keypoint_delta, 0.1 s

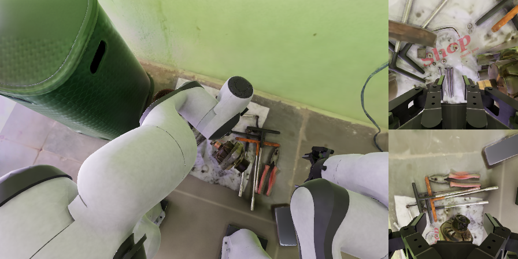R 326 586 -7, 1 100 3, -34 3 -94, 85. L 84 766 173, -10 99 -9, 65 -1 -76, 26. Camera 921, 0 98 21, 100 0 0

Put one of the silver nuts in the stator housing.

L517544511500499501497498486
